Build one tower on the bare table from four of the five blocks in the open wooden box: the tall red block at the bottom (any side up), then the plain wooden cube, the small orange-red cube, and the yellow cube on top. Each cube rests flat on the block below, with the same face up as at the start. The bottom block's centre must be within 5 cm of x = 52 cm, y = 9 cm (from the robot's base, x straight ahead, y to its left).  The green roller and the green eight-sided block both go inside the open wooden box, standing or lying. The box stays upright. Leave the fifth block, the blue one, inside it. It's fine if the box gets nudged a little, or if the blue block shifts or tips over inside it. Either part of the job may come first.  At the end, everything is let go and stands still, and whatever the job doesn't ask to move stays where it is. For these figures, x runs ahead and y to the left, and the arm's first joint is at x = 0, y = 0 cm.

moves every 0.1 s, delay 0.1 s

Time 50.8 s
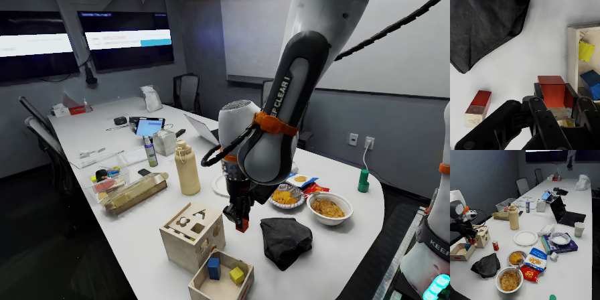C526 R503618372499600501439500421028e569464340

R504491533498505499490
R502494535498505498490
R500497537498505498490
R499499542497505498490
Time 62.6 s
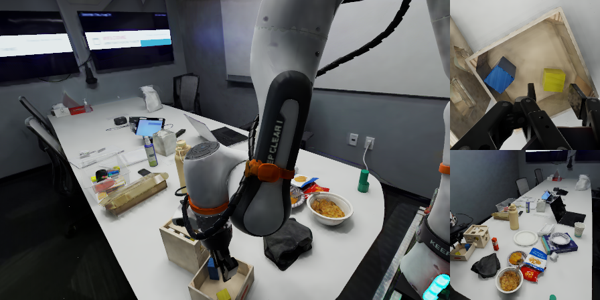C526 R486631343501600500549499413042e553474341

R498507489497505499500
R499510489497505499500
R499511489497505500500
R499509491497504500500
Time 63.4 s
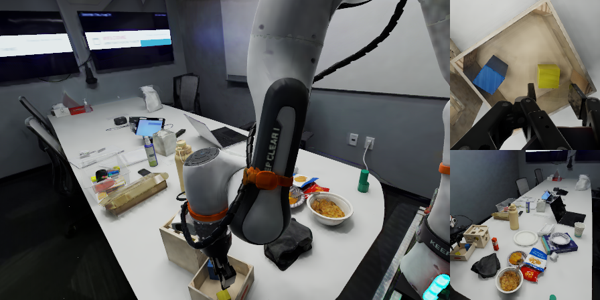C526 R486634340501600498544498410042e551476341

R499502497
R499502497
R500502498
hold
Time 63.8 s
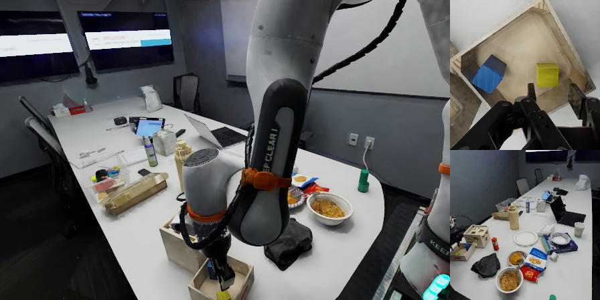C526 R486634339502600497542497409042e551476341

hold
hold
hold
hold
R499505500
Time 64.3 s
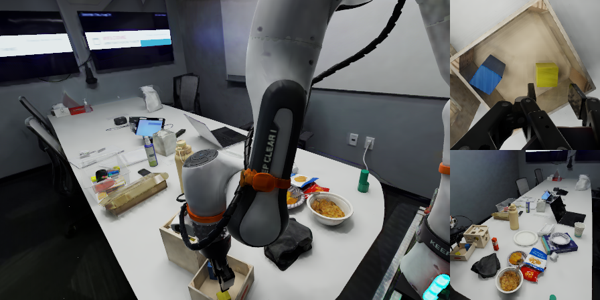C526 R486634339502600497542497409042e550476341

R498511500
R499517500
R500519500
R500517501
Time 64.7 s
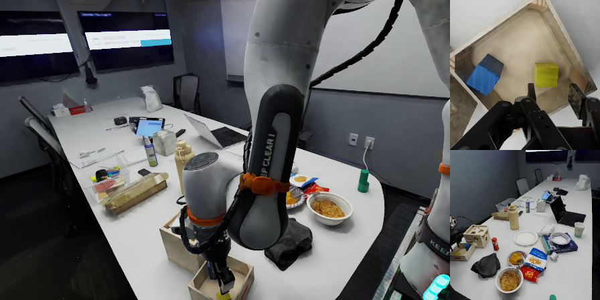C526 R486637338501600496543496410042e549478341

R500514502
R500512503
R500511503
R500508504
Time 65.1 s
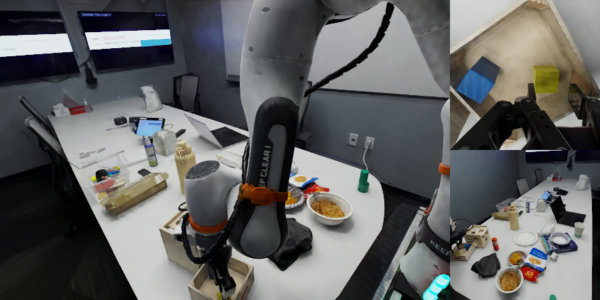C526 R486641338502600495543495410042e546480341

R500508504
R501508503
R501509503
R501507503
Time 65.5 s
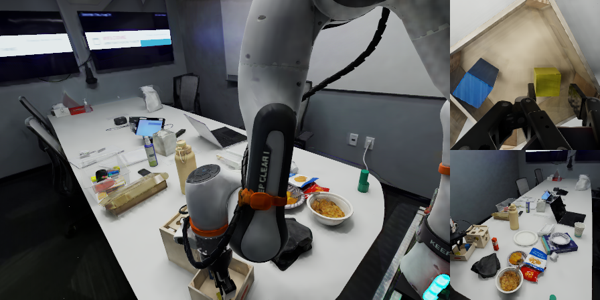C526 R486643338502600495543495410042e545482342

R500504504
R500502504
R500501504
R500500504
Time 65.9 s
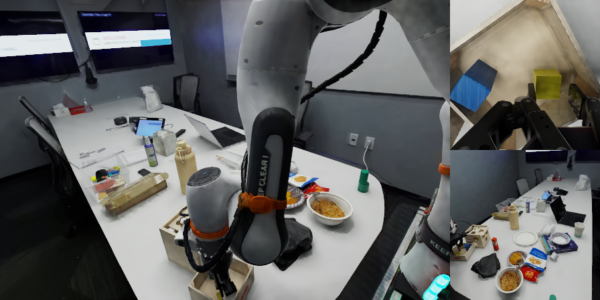C526 R486644337502600495543495410042e544483341

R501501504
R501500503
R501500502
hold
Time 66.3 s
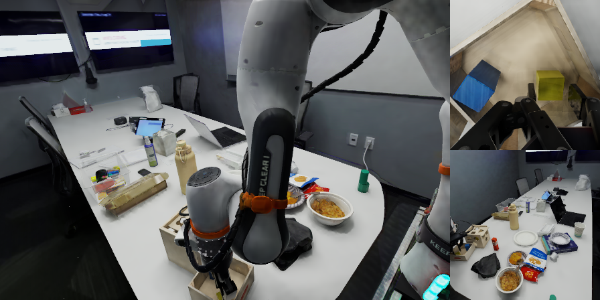C526 R486644338502600497544496410042e544483341

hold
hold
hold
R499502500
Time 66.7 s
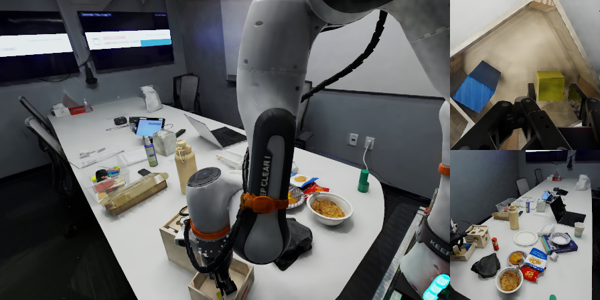C526 R486644338502600497543496410042e543483341

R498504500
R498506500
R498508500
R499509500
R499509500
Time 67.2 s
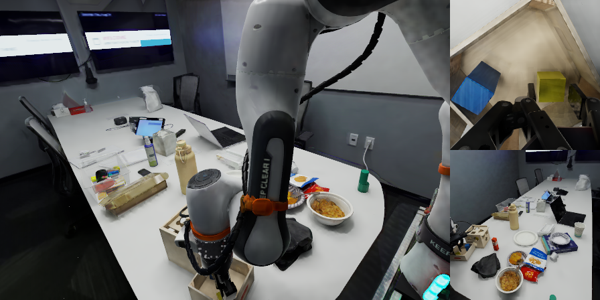C526 R486646338502600497543496410042e542484341

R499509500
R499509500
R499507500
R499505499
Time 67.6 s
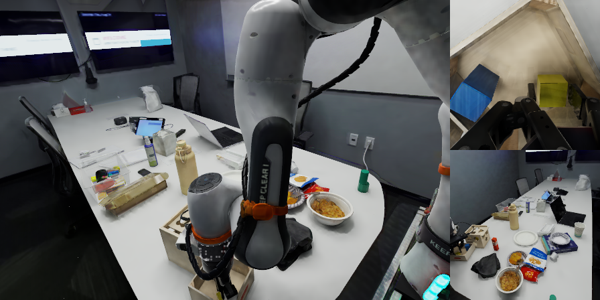C526 R486648338502600497543496410042e541486341

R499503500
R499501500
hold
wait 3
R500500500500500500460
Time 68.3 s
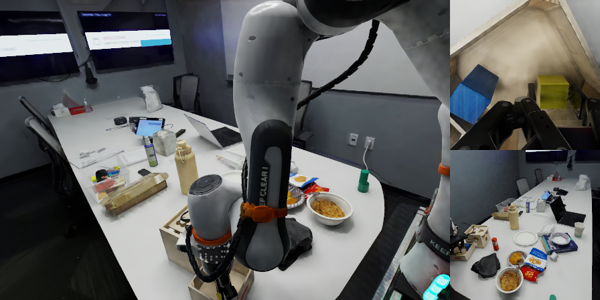C526 R486649338501600497543496410042e541486341

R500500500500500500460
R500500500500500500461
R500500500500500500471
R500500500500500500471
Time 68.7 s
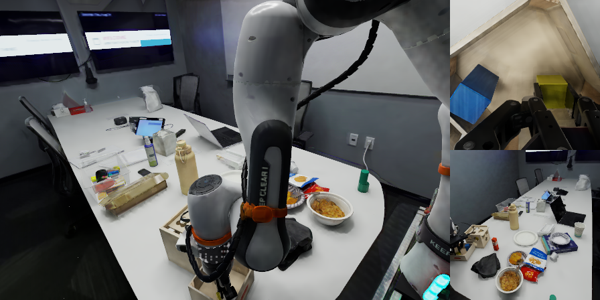C526 R486649338501600497543497410029e541486341

R500500500500500500471
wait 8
R504495499
R507489499
R508477499
R510464499
R512445499
R516430499499499499490
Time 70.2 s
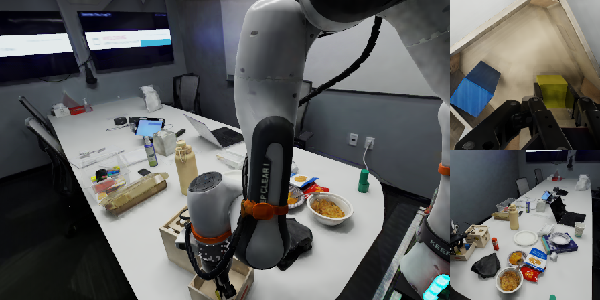C526 R485644338500600497543497410029e545482341

R524422510500496498490
R531419522500493497490
R531440521500493497490
R533454526500493497490
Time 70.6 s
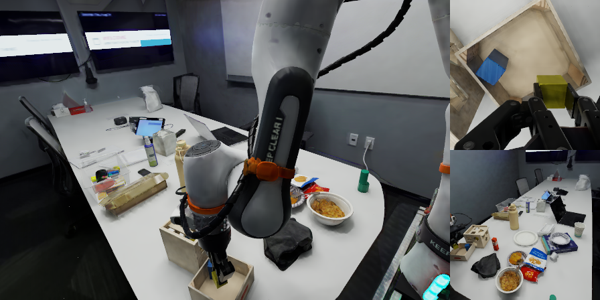C526 R486627341499600497545498411029e556472341

R533467528500493497490
R533471531499492497490
R531474536499492498490
R530476539499491498490
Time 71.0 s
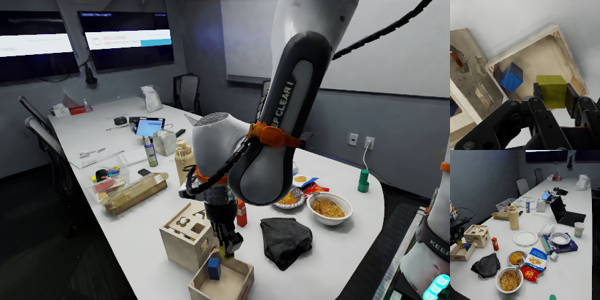C526 R492617352500600498550498414029e567466340

R530477540499491498490
R528480540499491498490
R525483541499492498490
R523485541499492498490
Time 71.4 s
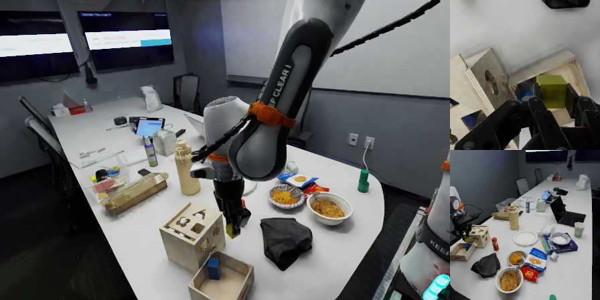C526 R497613366500600498556499417029e572463342

R519488528498493498490
R515489529498493498490
R511489532498493498490
R510489540498492498490
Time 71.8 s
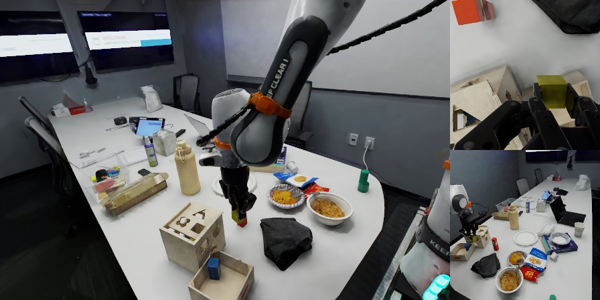C526 R500612376500600499560499420029e574463343

R509491531497494498490
R507494533497494498490
R505497535497493499490
R503499540497492499490
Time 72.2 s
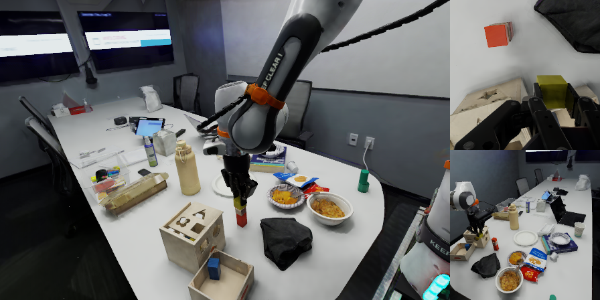C526 R502610388501600500563499423029e575464346

R503500531497493498490
R500503532497493498490
R498505532497493498490
R497505531497493498490
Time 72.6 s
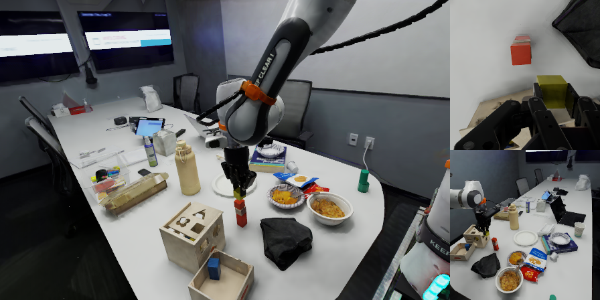C526 R502610398500600500566500425029e574465350

R499510528497494498490
R500513522497494498490
R501515516497495498490
R501511510497496498490
